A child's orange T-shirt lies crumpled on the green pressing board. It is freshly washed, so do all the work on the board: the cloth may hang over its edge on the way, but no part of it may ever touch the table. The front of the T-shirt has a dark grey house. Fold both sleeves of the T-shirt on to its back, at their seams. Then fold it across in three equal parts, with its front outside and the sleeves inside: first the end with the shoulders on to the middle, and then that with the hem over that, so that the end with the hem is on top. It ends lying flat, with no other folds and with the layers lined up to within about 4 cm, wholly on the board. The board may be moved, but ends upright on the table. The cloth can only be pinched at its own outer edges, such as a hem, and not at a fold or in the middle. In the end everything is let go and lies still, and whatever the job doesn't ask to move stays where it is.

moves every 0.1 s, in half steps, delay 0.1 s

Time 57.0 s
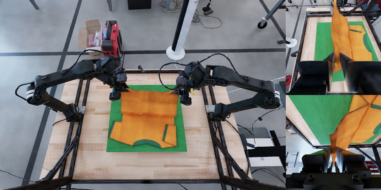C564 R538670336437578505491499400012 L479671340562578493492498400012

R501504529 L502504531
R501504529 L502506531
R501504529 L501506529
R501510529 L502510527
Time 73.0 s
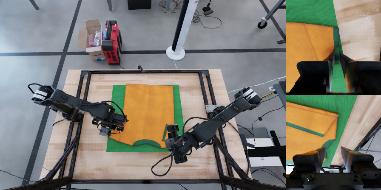C564 R530699270455589493516501401036 L451712300496600494403498525012

L501498498500500500489
hold
hold
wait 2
L504488502497500501490
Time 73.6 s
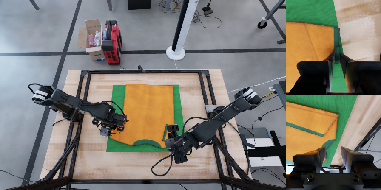C564 R530699270455589493516501401036 L451712299496600495403498525012

L508478501493498501490
L509476499494498500490
L509478499493498501490
L509474499493498501490
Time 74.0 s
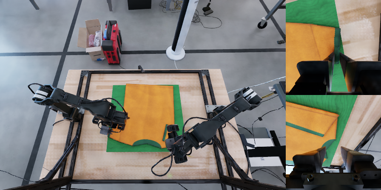C564 R530699270455589493516501401036 L452708300496600491403498524011

L509472499493496501490
L509472499493498501490
L509478499493498501490
L512478498494498500490
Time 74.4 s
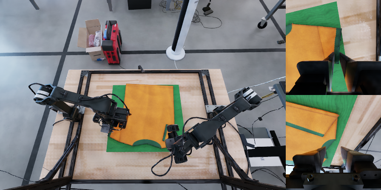C564 R530699270455589493516501401036 L455702300495599485403499522011

L512476498496496500490
L513474499495496502490
L513472499493496501490
L512478498495496502490
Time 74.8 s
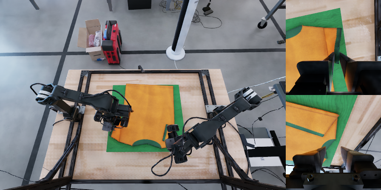C564 R530699270455589493516501401036 L457697299495598482402499519011

L513480499496496500490
L518482499496494500490
L520478498496494500490
L520478498495494502490
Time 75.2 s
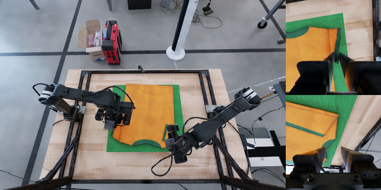C564 R530699270455589493516501401036 L460694299496598479401499517011

L518482499
L520492498497494501490
L527500498500490500490
L529502497499490502490
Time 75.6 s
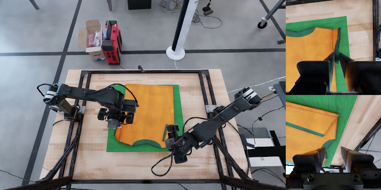C564 R530699270455589493516501401036 L465691299496597477401498511011

L529502497497490501490
L524500499497492501490
L522504498500492500490
L520508498502492501490
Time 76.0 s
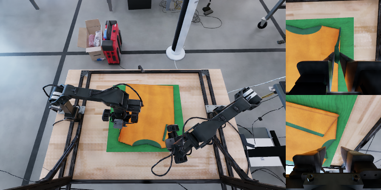C564 R530699270455589493516501401036 L470692299496597476400497505011

L520510498502492501490
L520508498502494501490
L518508499502494501490
L516506498
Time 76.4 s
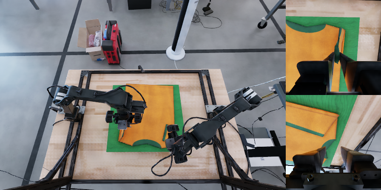C564 R530699270455589493516501401036 L474694298497597477400497501012

L512506498
L510506498500496500490
L510508498
L509508499503496499490
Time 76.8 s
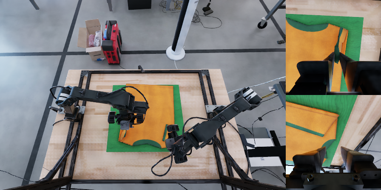C564 R530699270455589493516501401036 L476695298497597478400497498012

L509506499
L507506499502498501490
L507508499502498501490
L507508499502496501490
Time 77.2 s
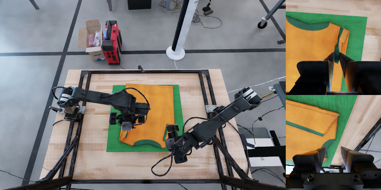C564 R530699270455589494516501401036 L478697298497598479400497497012

L506508500
L505506498502498501490
L507508499504498500490
L507508499
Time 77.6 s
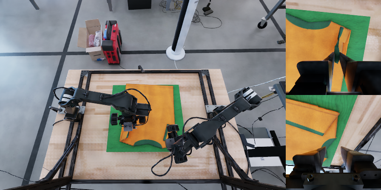C564 R530699270455589494516501401036 L479698298498598480400497495012

L507508499502496501490
L508508501
L504508500502498501521
L502506501502500501521
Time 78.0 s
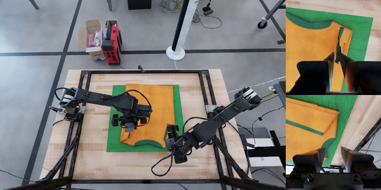C564 R530699270455589494516501401036 L480699297498598481400497492014

L498506499502500501517
hold
hold
hold
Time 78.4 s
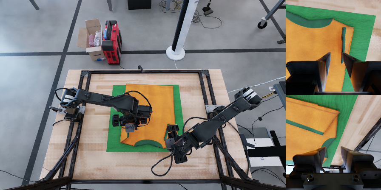C564 R530699270455589494516501401036 L480700298498598482400497493031

hold
hold
hold
hold
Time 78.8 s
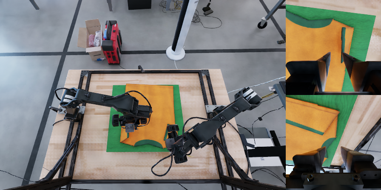C564 R530699270455589494516501401036 L480700298498598482400497493031

hold
hold
hold
L495506496
L492512494
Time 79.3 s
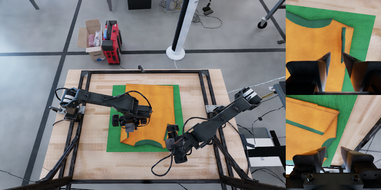C564 R530699270455589494516501401036 L480700297498598482400497493031

L490516492
L492516492
L494516493
L496512494
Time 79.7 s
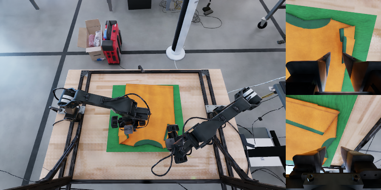C564 R530699270455589494516501401036 L478703296498598482400497493031

L502512496
L503512497
L504514500
L504512500
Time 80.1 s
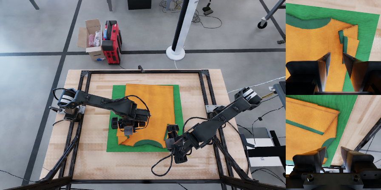C564 R530699270455589494516501401036 L478705295498598482400497493031

L503510499
L503510499
L503508499
L503508499
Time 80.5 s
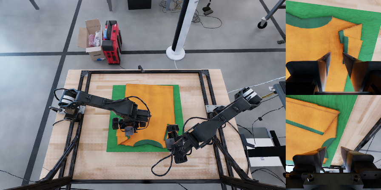C564 R530699270455589494516501401036 L479707295498598482400497493031

L503508499
L503510499
L504510500
L504510500
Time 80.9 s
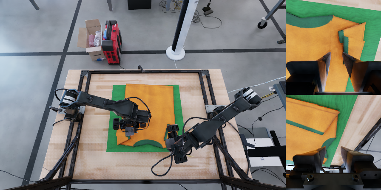C564 R530699270455589494516501401036 L480709295498598482400497493031

L504510500
L504508500
L504506500
hold
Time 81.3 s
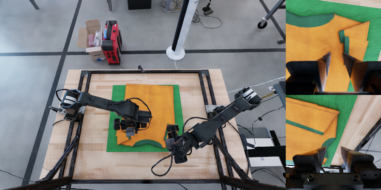C564 R530699270455589494516501401036 L480710295498598482400497493031

hold
hold
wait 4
L504492500
L511482500
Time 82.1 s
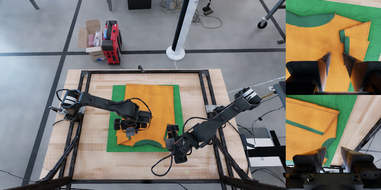C564 R530699270455589494516501401036 L481710295498598482400497493031

L510474496498492499500
L507472494497484497500
L503476493497482497500
L502480486495478496505
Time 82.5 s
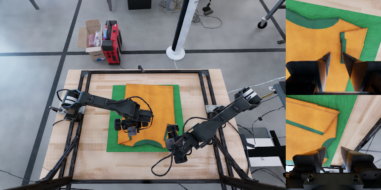C564 R530699270455589494516501401036 L482705294501598481401498484031

L497486477493472495505
L495490481493476497500
L495496481493472495500
L496500479492466492500
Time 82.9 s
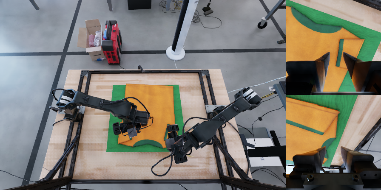C564 R530699270455589494516501401036 L482703291507597478405500469035

L496500474492460494500
L495498476492462494500
L495498476492462492500
L495502476492462492500
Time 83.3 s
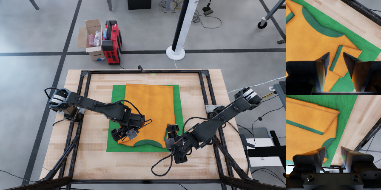C564 R530699270455589494516501401036 L481703286517596477416502446035

L499500487495476496500
L498500488495478496500
L497498486495476496500
L496500483495476496500
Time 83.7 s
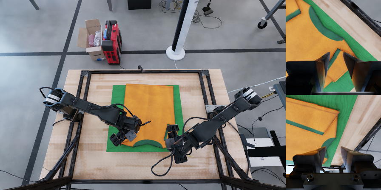C564 R530699270455589494516501401036 L480703282526594478430503429035

L499498487495478496500
L496500488495480496500
L496500488495480496500
L498502490497482497500
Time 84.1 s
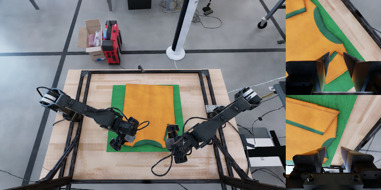C564 R530699270455589494516501401036 L480703279531593479440502420035

L499500491497484497500
L499498491497484497500
L498498490496484498500
L498500490497484497500
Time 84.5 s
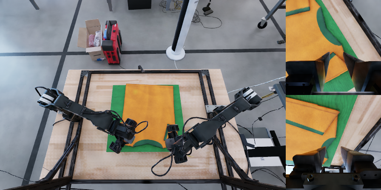C564 R530699270455589494516501401036 L479703277535592481449502414035

L498500490497486497500
L500500496499490497500
L500498496496490498500
L499500493497488497500
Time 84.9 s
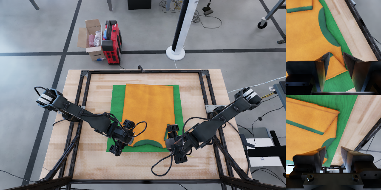C564 R530699270455589494516501401036 L479703276538591483456501410035

L497502492496484498500
L497500492497484497500
L499498491497484497500
L498500495498490499500
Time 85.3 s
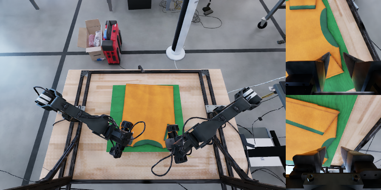C564 R530699270455589494516501401036 L479703274542590485467500406035

hold
hold
hold
hold
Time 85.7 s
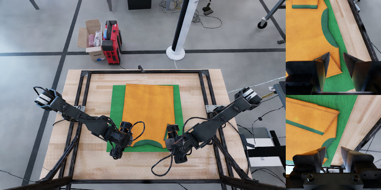C564 R530699270455589494516501401036 L479703274542590486469500405035

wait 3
R500510500 L501504498500496500500
R502518501 L502506496500492500500
R505522498501498498500 L500508494500490500500
R503522497 L502508496500490500500
R503518499 L502506496500492500500
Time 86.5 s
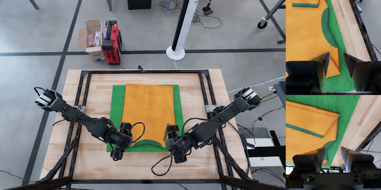C564 R531702270456590494516501401036 L479704273543589488474500403035

R503516499 L501510498
R503514499 L502512496
R503514499 L501514498
R500512500 L501512498
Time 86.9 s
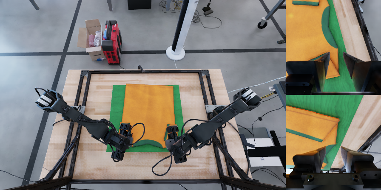C564 R531705270456590494516501401036 L479706272543589489476500403035

R501512498 L499512497500498500500
R501510498 L499512497
R502510501 L501512498
R502510501 L500510500
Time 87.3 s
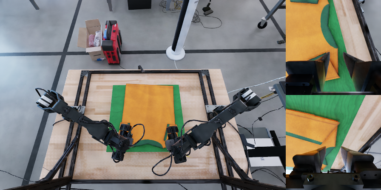C564 R531707270456590493516501401036 L479708272544589489477500403035

R501510498 L498510499
R500510500 L499512502
R500510500 L500512500
R500510500 L500512500
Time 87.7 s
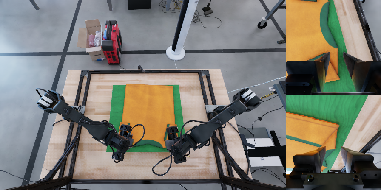C564 R532709270456590493516501401036 L479710272544589489477500403035

R500510500 L500512500
R500510500 L500512500
R500510500 L500510500
R500506500 L500506500
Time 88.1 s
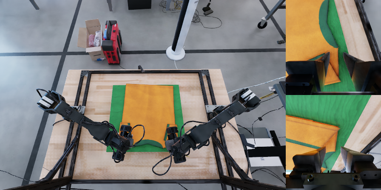C564 R532711270456590493516501401036 L479712272544589489477500403035

L500502500
hold
hold
hold
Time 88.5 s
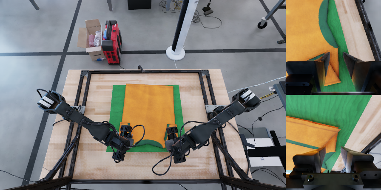C564 R532711270456590493516501401036 L479712272544589489477500403035

hold
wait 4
R500500500500500500464 L499500502500500500464
R500500500500500500464 L498500499500500500464
R498498499500500500477 L500500500500500500477
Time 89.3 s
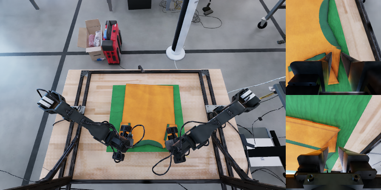C564 R532711269456590493516501401018 L479712272544589490477500403018

R500500500500500500489 L500498500500500500488
R500498500500500500489 L500498500500500500488
R500498500500500500489 L500498500500500500488
hold
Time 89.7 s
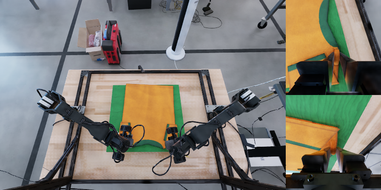C564 R532711269456590493516501401012 L479712272544589490477500403012

hold
hold
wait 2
R499488497 L499488497
R502476496499500502490 L500478496
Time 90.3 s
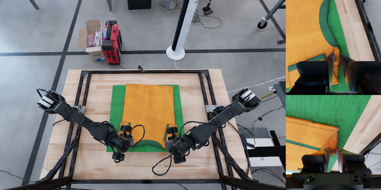C564 R532711269456590494516501401012 L479711272544589490477500403012

R500470496 L500470496
R500470496 L500470496
R501482498 L501480498
R500482500499502502490 L500480500
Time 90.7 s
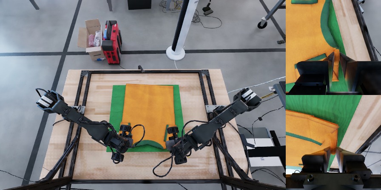C564 R531705269455589493516501401012 L479706271544589489477500403012

R500478500 L499476502498498499490
R499470502 L501470503
R499470502499500502490 L502468501
R499468502498502504490 L500468500498498499490
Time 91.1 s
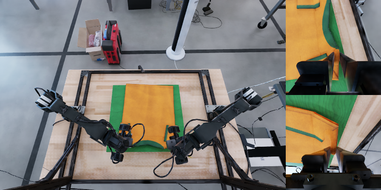C564 R531700269454589493515501401012 L479701271544589489478500403012

R500468500 L499468502
R500470500 L499470502
R499480502 L500480500
R501482509497502501490 L501482507498498499490
